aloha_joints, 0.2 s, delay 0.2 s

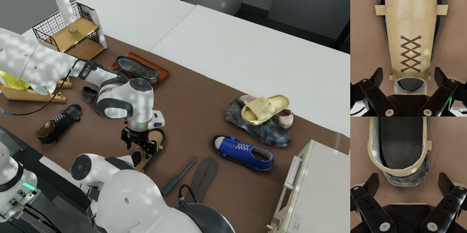R joints 24 -5 39 -149 -38 150 95, 241 -16 35, 39 0 -92, 6 -100 2, 87. L joints 0 16 -55 -121 6 123 -56, 334 4 65, -21 0 -98, 5 -100 -2, 87. Camera -6 -375 965, 51 31 -80, 52 -85 1
[0.004, 0.274, -0.951, -2.112, 0.104, 2.149, -0.983, 1.00, 0.420, -0.084, 0.684, -2.607, -0.663, 2.610, 1.649, 0.99]

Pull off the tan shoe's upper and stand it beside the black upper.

[-0.025, 0.318, -0.926, -2.134, 0.134, 2.213, -1.012, 1.00, 0.402, -0.022, 0.684, -2.590, -0.736, 2.637, 1.707, 1.00]
